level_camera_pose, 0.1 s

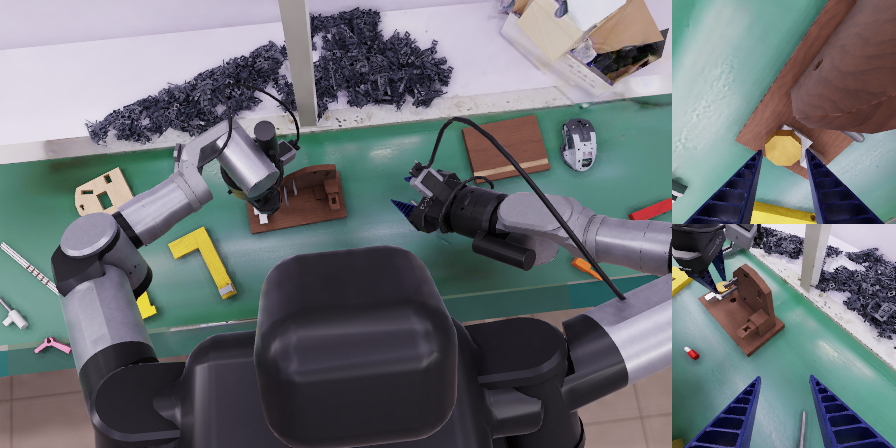R 130 1023 273, -66 63 41, 53 0 85, 51. L -165 1118 275, 0 100 1, 73 0 -68, 45. Camera 1159, 0 98 20, 100 0 0
R532756318434563541553500585051 L459780319500600501573500432045

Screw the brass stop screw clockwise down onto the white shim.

R532756318434563541553500585050 L459779319500600501573500432046
